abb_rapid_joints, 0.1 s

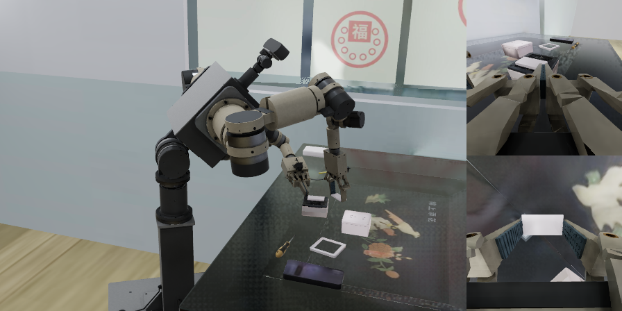R joints 53 107 118 52 -40 43 33, 612 -108 13, 16 5 -99, 25 -97 -1, 57. L joints -139 -107 150 -98 -34 51 38, 476 -129 53, -1 -96 -27, -100 1 0, 0. Base. Camera -157 -1862 856, 20 92 -34, 98 -21 0
T_ROB_R: MoveAbsJ [53.3,106.7,118.3,51.6,-40.2,43.0,32.6], vmax, fine, tool0;
T_ROB_R: g_MoveTo 56.7;
T_ROB_L: MoveAbsJ [-139.3,-107.4,150.0,-98.2,-34.4,51.4,37.9], vmax, fine, tool0;
T_ROB_L: g_MoveTo 0.0;
Set_base [0.0,0.0,0.0];

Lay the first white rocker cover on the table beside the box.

T_ROB_R: MoveAbsJ [53.3,106.7,118.2,51.9,-40.2,42.7,32.7], vmax, fine, tool0;
T_ROB_R: g_MoveTo 68.3;
T_ROB_L: MoveAbsJ [-139.3,-107.4,150.1,-98.0,-34.2,51.5,37.7], vmax, fine, tool0;
Set_base [-0.1,-0.1,0.0];
